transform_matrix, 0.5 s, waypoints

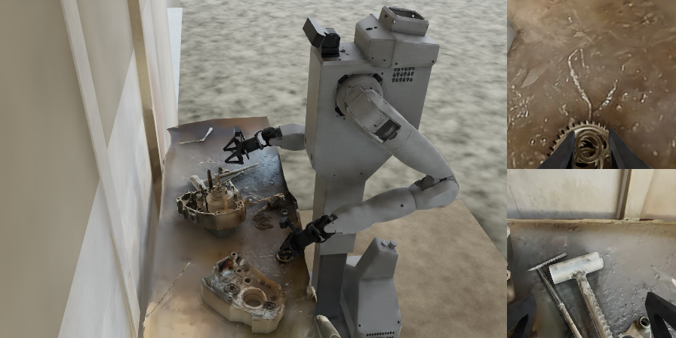R 444 -243 147, 93 1 -38, 1 -100 1, 89. L 271 256 28, 68 -22 -70, -44 -89 -15, 27. Camera 518 1582 1319, -9 -82 -56, -99 10 0
right matrix: 0.376 0.015 0.927 0.444 0.012 -1.000 0.011 -0.243 0.927 0.007 -0.376 0.147; gripper: 0.089
left matrix: 0.587 -0.438 0.681 0.271 -0.408 -0.887 -0.219 0.256 0.699 -0.149 -0.699 0.028; gripper: 0.027

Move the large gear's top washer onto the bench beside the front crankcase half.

left matrix: 0.588 -0.438 0.680 0.271 -0.408 -0.886 -0.218 0.256 0.699 -0.150 -0.700 0.028; gripper: 0.017
